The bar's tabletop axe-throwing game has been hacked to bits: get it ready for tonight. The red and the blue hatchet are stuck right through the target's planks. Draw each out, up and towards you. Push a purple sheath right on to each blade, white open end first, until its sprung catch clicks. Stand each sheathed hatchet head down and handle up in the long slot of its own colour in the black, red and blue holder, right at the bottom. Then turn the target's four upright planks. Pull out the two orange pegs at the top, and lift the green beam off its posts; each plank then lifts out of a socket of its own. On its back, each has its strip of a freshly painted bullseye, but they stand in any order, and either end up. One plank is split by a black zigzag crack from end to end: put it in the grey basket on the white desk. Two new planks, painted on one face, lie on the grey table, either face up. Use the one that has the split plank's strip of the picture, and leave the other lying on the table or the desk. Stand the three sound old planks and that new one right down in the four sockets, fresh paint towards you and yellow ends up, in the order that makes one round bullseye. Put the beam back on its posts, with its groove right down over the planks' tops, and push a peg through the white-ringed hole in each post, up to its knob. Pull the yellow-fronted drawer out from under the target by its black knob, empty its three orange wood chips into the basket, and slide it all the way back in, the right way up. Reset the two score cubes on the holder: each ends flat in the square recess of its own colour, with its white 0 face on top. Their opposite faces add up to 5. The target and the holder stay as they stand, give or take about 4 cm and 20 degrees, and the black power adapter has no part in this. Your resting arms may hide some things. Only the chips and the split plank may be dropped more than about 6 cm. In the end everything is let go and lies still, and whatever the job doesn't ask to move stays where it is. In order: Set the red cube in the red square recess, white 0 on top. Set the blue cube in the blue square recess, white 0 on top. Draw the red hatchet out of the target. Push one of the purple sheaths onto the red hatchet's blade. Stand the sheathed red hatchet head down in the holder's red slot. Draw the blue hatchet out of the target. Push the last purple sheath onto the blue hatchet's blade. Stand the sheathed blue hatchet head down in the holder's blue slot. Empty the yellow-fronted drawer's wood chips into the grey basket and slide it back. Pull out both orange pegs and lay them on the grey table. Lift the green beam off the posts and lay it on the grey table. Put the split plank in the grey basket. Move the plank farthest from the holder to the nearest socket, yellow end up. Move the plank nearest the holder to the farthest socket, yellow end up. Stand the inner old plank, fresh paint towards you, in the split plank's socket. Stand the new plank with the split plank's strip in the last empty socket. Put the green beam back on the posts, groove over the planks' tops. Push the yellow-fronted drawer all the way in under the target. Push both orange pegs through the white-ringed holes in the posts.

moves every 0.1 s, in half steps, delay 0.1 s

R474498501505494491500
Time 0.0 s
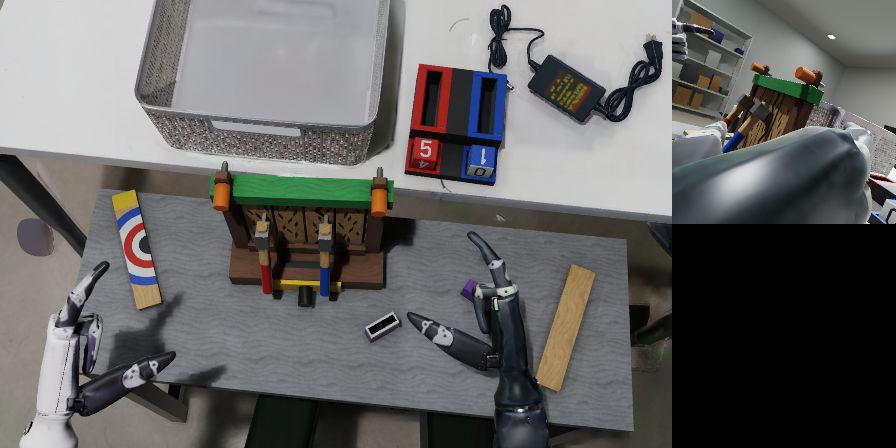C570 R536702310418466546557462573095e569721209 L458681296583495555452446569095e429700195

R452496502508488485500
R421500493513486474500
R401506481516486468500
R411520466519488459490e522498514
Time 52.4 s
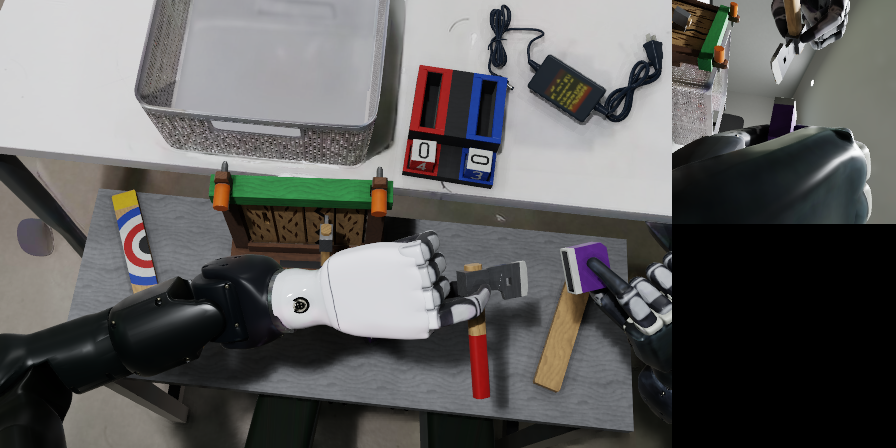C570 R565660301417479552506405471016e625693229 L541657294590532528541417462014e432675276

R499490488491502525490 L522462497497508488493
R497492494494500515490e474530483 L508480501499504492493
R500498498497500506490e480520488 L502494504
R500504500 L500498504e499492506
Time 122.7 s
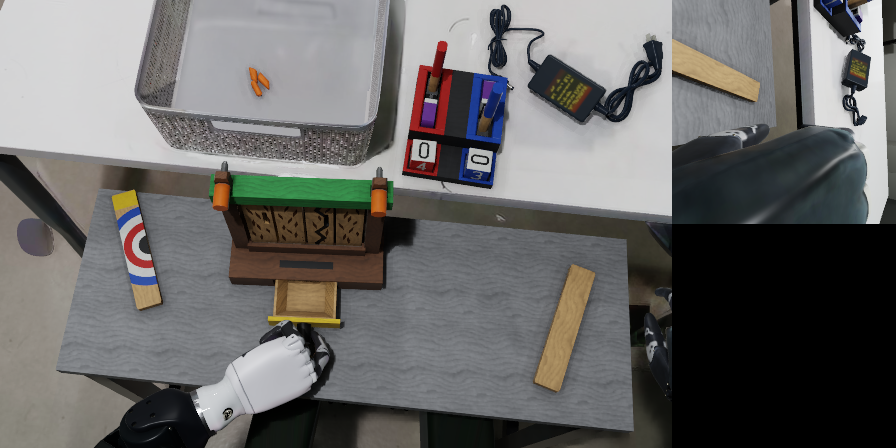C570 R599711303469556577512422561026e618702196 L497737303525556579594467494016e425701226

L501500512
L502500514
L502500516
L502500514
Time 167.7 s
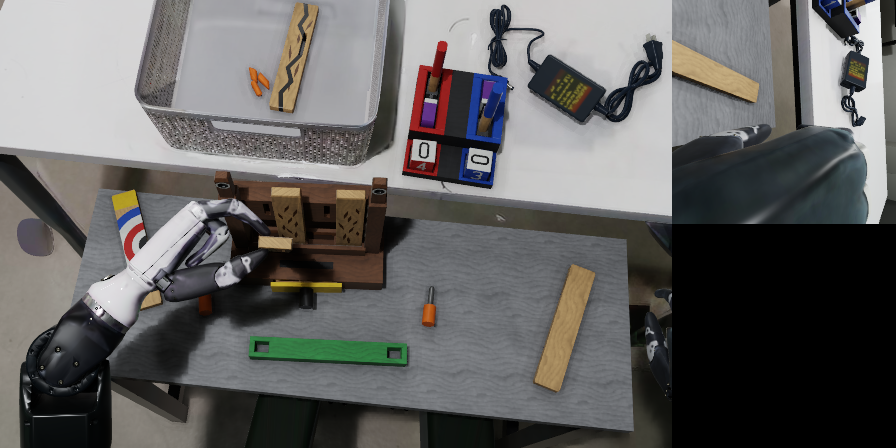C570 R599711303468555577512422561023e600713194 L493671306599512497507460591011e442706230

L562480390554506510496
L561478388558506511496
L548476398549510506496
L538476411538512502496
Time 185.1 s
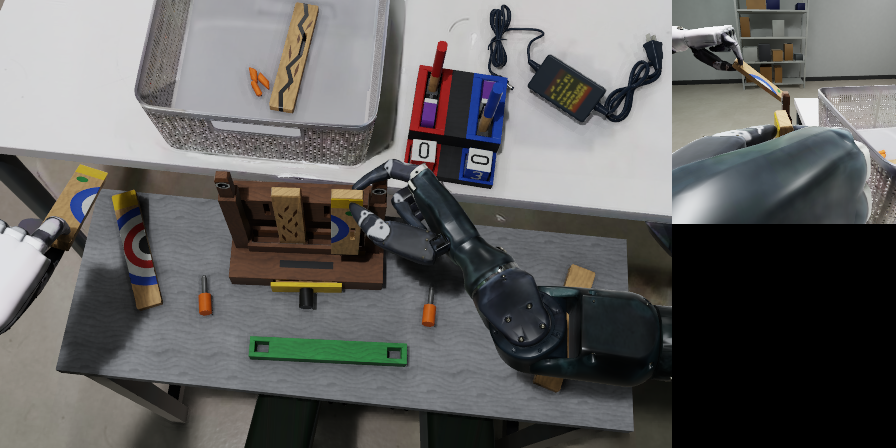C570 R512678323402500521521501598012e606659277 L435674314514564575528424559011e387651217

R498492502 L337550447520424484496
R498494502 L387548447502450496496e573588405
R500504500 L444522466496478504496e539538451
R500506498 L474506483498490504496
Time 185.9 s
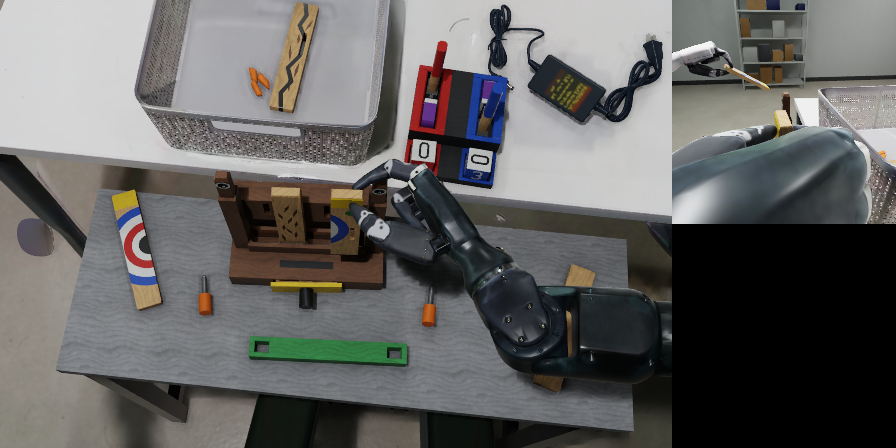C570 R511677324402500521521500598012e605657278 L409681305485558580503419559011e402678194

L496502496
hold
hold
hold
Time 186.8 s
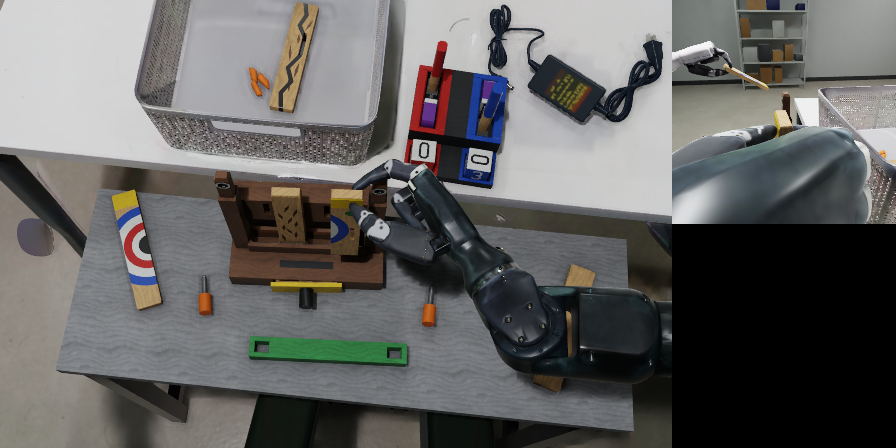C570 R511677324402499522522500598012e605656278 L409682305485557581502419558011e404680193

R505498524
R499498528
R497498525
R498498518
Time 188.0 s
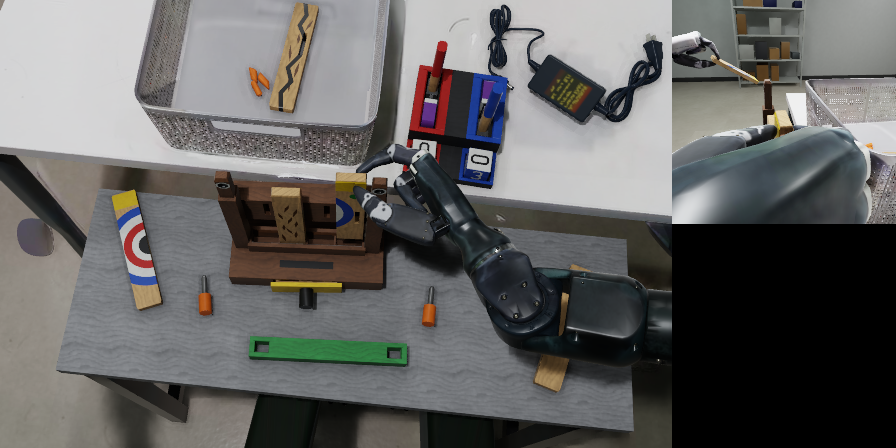C570 R513683331403500522522498597012e604658279 L409682305485557580502419558011e404680193

R498520496
R498520498
R498518498
R498512496
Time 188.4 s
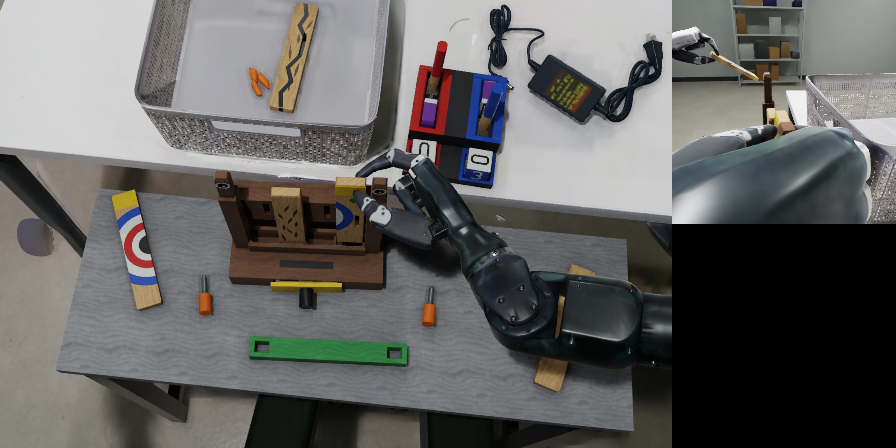C570 R513686331403500522522498597012e603660279 L409682305485557580502419558011e404680193

R500508496
R500504498
R498504498
R498504498
R498504496
R498504496
R498502498
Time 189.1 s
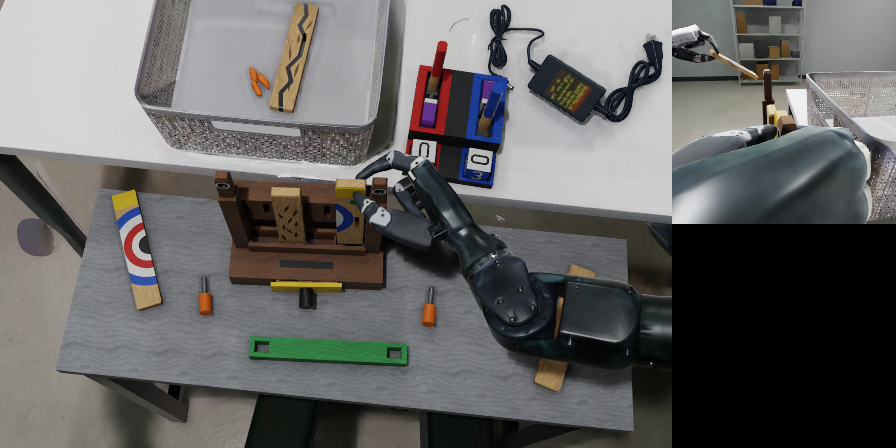C570 R513687331403500522522499597012e603660278 L409682305485557580502419558011e404680193

hold
hold
hold
R504500502
R508498501502500502494
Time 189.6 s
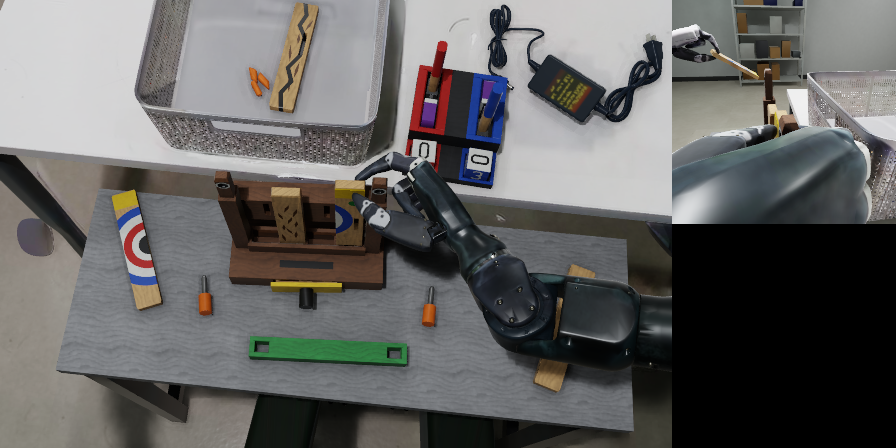C570 R512687330402500521521499598012e603660278 L409682305485557580502419558011e404680193

R506502501
R502508500
R500508500
R500508500
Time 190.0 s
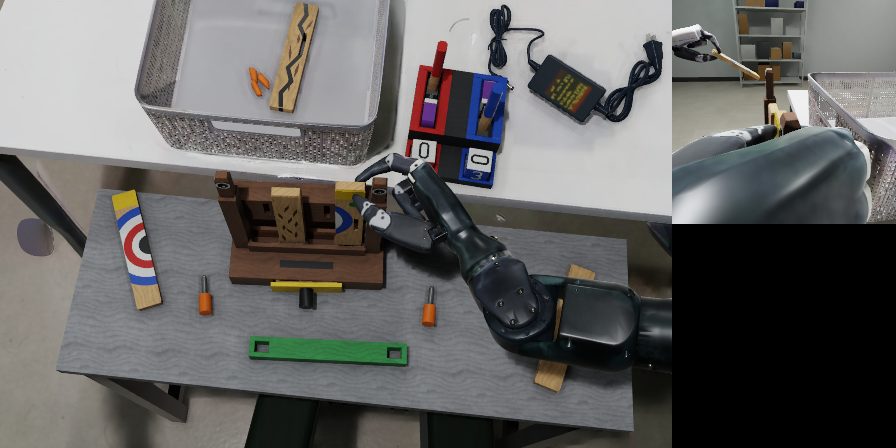C570 R513687330402500521521498598012e603661278 L409682305485557580502419558011e404680193

R502508502
R502510502
R502514500
R500516498
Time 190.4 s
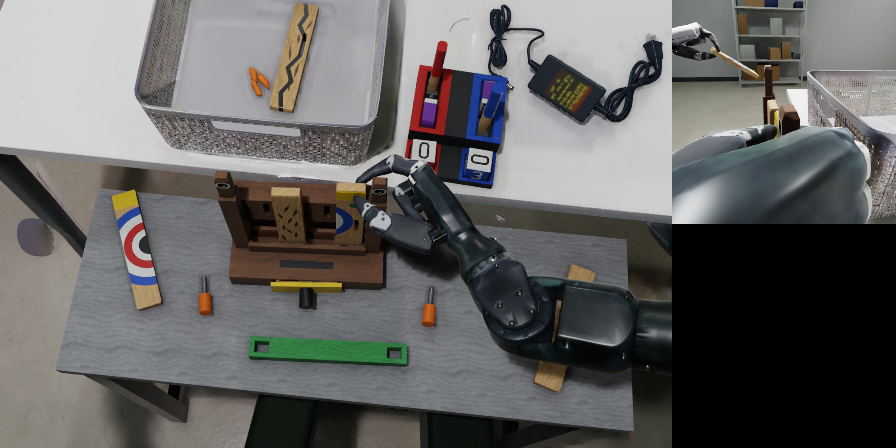C570 R513689331402499522522497598012e603662278 L409682305485557580502419558011e404680193

R500518498
R502518498
R502518500
R502518500
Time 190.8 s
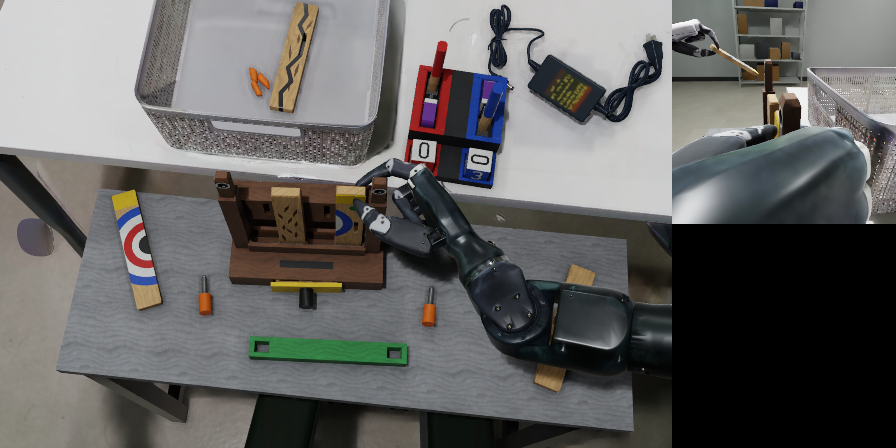C570 R513691331402499522522497598012e603664277 L409682305485557580502419558011e404680193

R500514500
R500508498
R502506500
R502504500
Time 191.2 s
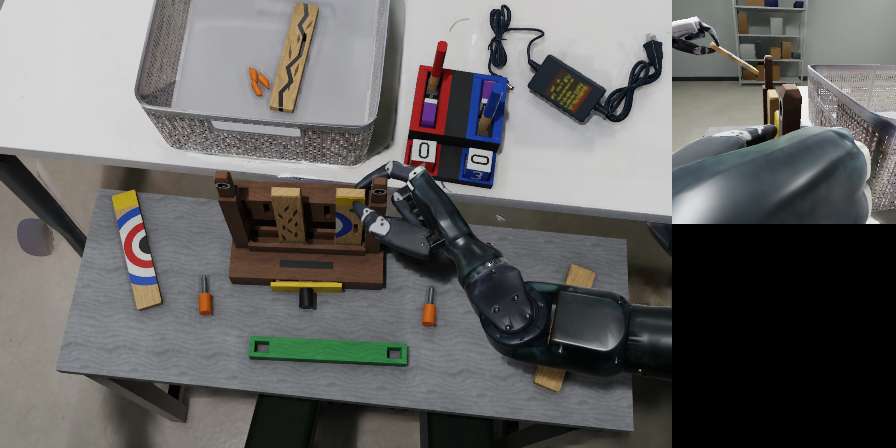C570 R513692331402499522522497598012e602665277 L409682305485557580502419558011e404681193

R502504500
R502504500
R500504498
hold
R500502500500500498526 L513500505502504500496
R500500502500500498526 L525500509504508500496
R500498502500500500513 L561496509510518499496e535540506
R500494502 L595490507516528496496e549554506
R518476498500500500506 L615482505523532487496
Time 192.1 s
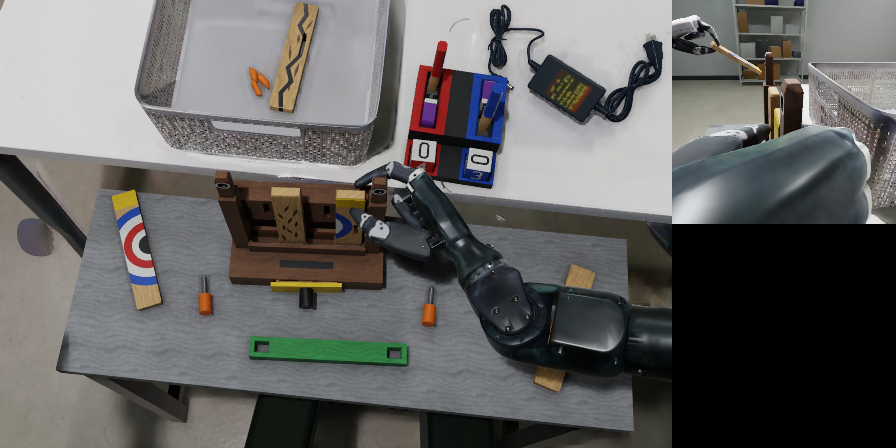C570 R513693330402500522522498598025e604664277 L419683305494555583510417555011e407684194

R536456494500500500506 L619470504529534487496
R554444496502502500510 L620462512534534484496
R563438501506502497509 L617456520538534477496e550554552
R576474497518508486506 L607458538534532478496
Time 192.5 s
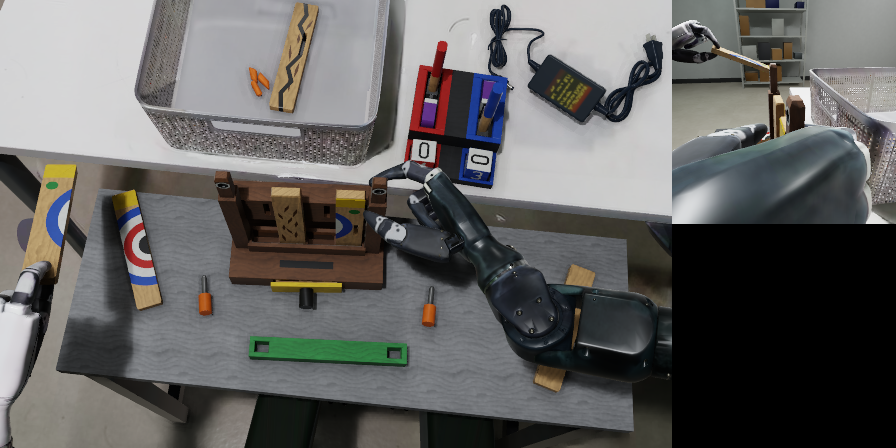C570 R519686328402500521521499598033e609661275 L442675306520534592511406533011e415693200

R588504496531516476500 L600460549530530480496
R599520486543522473500 L599466551524528485496
R602522478551524472500e555552435 L598472549519528490496
R603510472556530475500e553566423 L601480538516530496496
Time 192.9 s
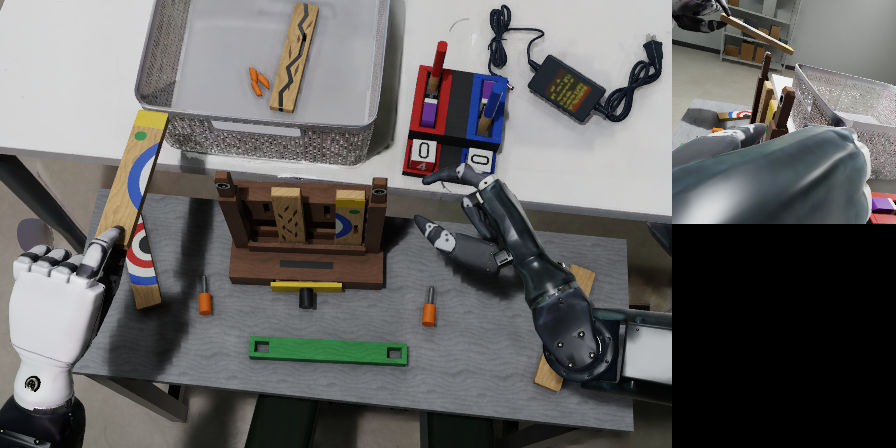C570 R535685325406508532527462588033e618661267 L460671315540518590506402516011e422699215

R608510463554534482500 L600484531512530501496
R609510453550534478500 L601490520511530505496
R613504452549538470500 L604492510509530507496
R630538455530542460500 L599492500509530507496e494484565
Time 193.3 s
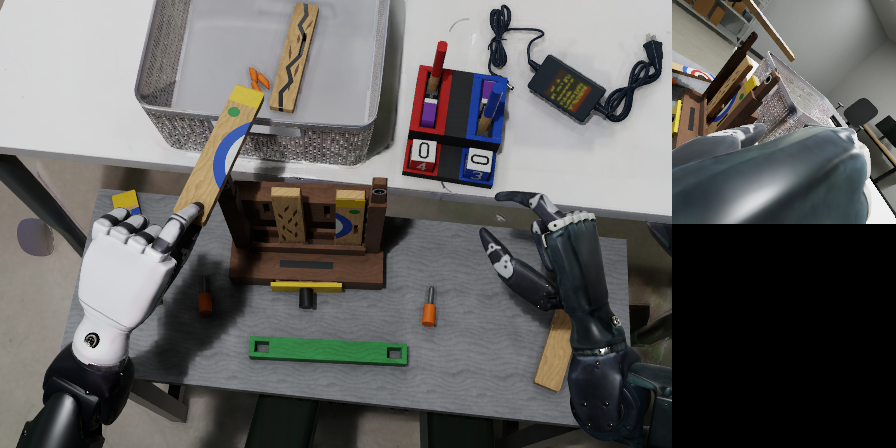C570 R553679319416502554533423554033e627672252 L479671319557515581513401509011e425700228

R638574456509544453500 L592492491509530507496e489480562
R611566467495534460500 L562492493507520505496
R582554478489524471500 L536488498506512499496
R584560480482526466500e444650295 L518488498504506498496e490488521
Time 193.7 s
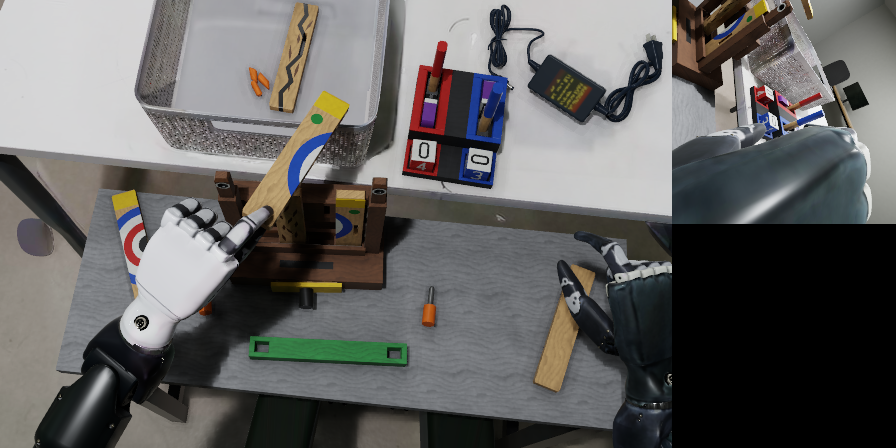C570 R573692312431521570523415548033e632681233 L492670317568513572517401503011e425698236

R600574478475536457500e421670274 L510492499e484486518
R639638447457554457500e409652275 L504494500
R665672426446562456500 L500492500
R644646427454552467500 L500492500
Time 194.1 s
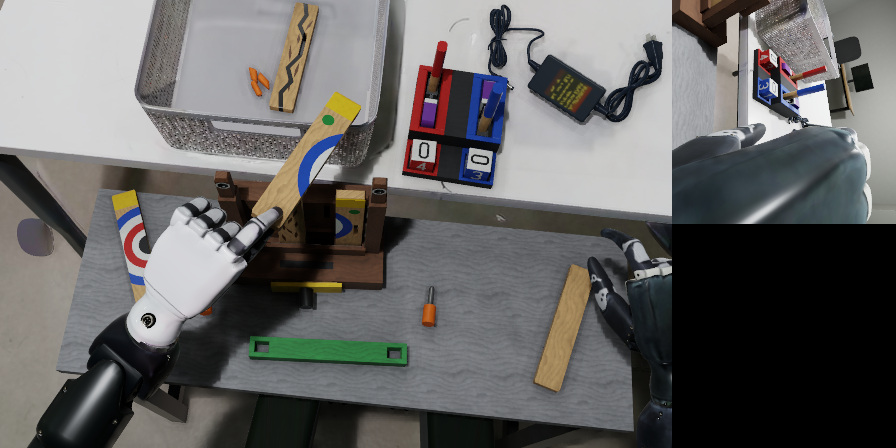C570 R586696313452540578508413549033e627694213 L493670317568514572518402502011e424697238

R589610431464534486500 L500492500
R538556459481516496500e465524442 L500494500e489490509
R516520482494508499500 Le487490510
R503508492
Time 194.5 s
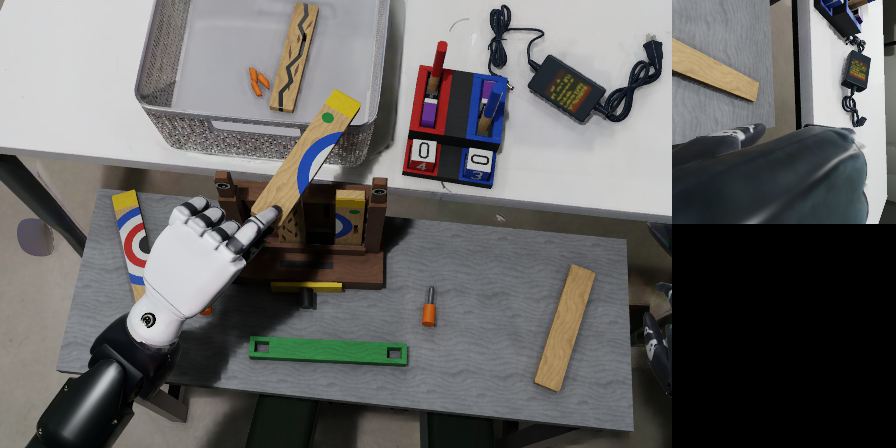C570 R600711304469556577511422561033e620701197 L493669317569513572517401502011e423696238

Re489508493
hold
hold
hold
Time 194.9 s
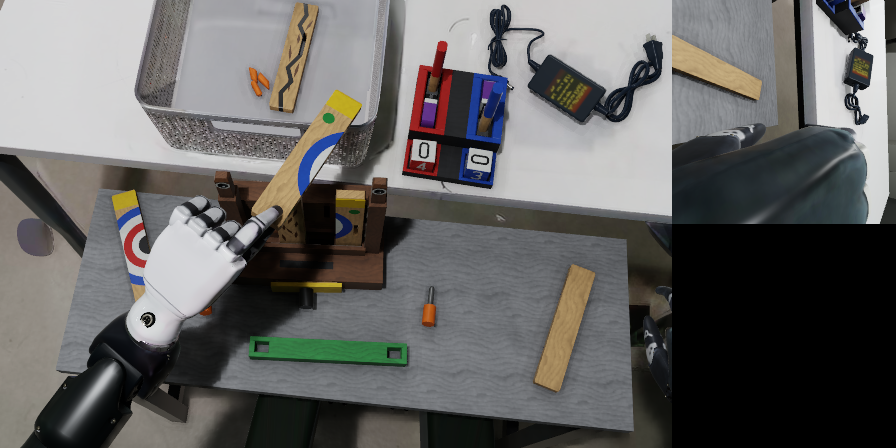C570 R600712303469556577512422562033e618703196 L494669317569513571517401502011e422696239

R502496502
R502496502
hold
hold
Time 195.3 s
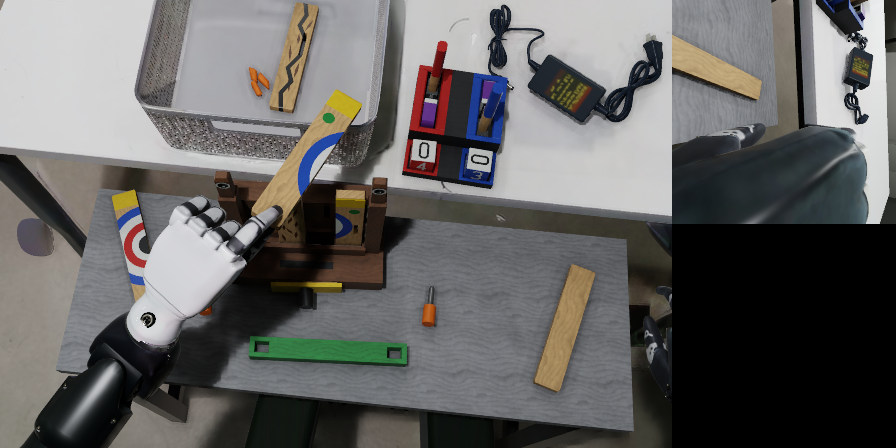C570 R600712303470556577512422562033e618703196 L493669317569513572516401502011e422695240

hold
R495504509497498506500 L507490495513502509496
R492512515491496511500 L517482488524504515496
R471510524482486522500 L524478479537506524496
R454504534475476531500e487516542 L529480468546508529496
R437480530473464531500e494510551 L529484456552510532496
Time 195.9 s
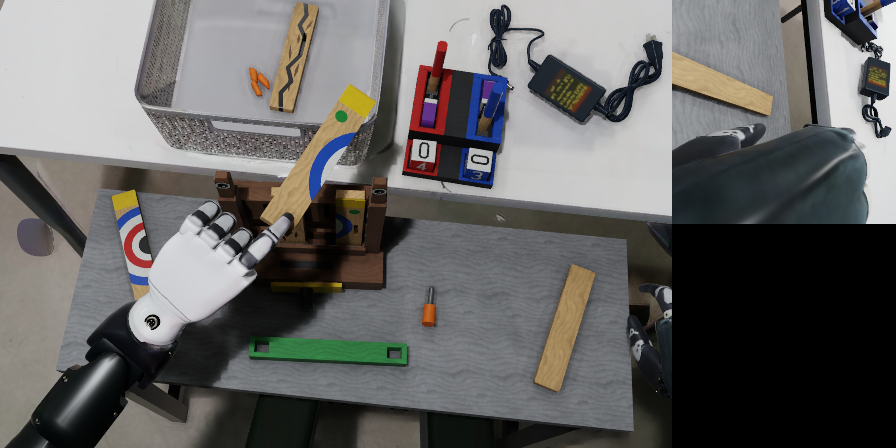C570 R594715306454561564515434574033e618703200 L498666312570505571530407477011e420693242

R422466523474458535500 L526488447556510532496
R414450506475450531500 L523488437558510527496
R423434497479448525500 L522490431557510525496
R431424482480446520500 L522490431557512525496
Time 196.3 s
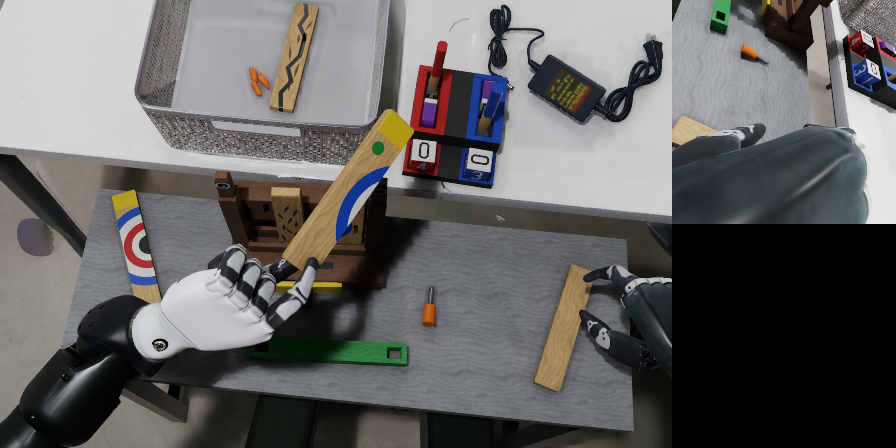C570 R576710305422555530502455589033e621701211 L503664300575491566544433440011e417689246

R436418471480444518500e534458568 L523488435559512523496
R452410467480444516500 L525492459557510525496
R460402466482444518500 L529496476554508528496e488458550
R474394485481450524496 L524498501543504525496e488454554
